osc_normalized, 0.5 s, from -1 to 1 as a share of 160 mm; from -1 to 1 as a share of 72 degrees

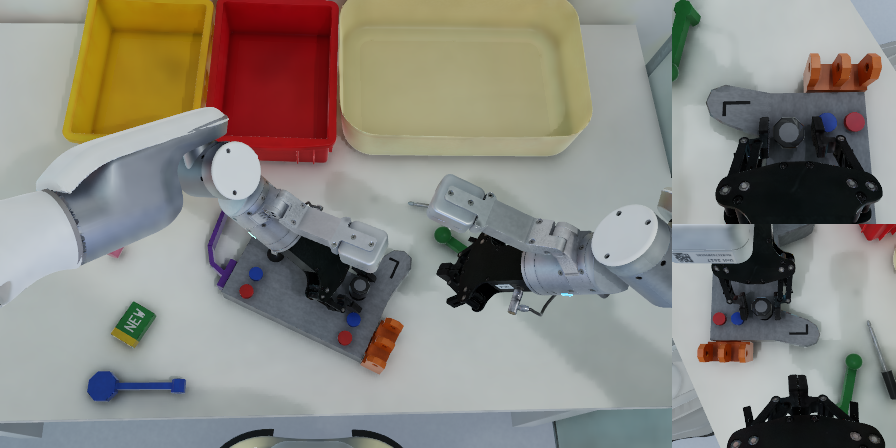R 394 -150 123, 20 50 -84, 93 -37 0, 0. L 392 -46 51, -28 -63 -72, -91 40 1, 37. Camera 162 5 857, 37 -3 -93, 2 -100 3

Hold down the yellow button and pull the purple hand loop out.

[-0.008, 0.018, -0.008, 0.002, 0.002, 0.003, 1.00, 0.020, 0.067, 0.198, 0.012, -0.005, 0.002, -0.13]
